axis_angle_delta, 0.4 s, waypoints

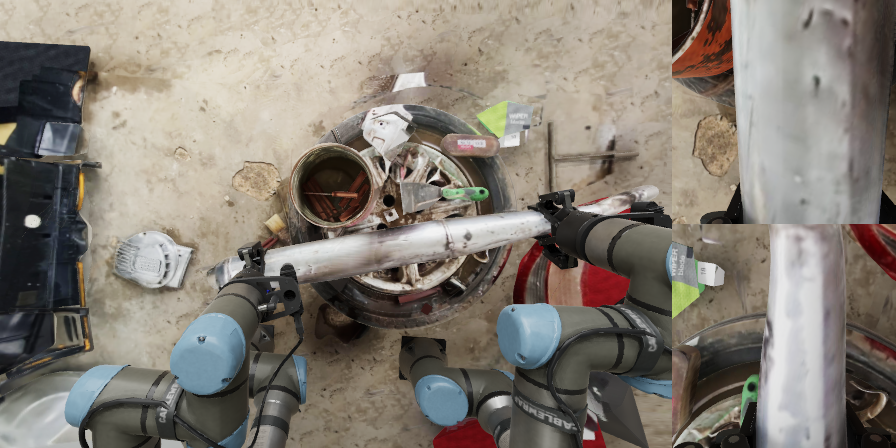R 469 -384 349, 12 3 -99, -96 -24 -12, 53. L 334 151 353, 12 3 -99, -96 -24 -12, 74. Camera 479 -12 990, -7 4 -100, 7 -100 -4

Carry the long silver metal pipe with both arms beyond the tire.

right position: 5.4 1.3 7.8; rotation: -0.01 0.11 0.99 1.8; gripper: 1.3
left position: 7.8 1.8 7.2; rotation: 0.01 0.02 1.00 1.6; gripper: 3.4
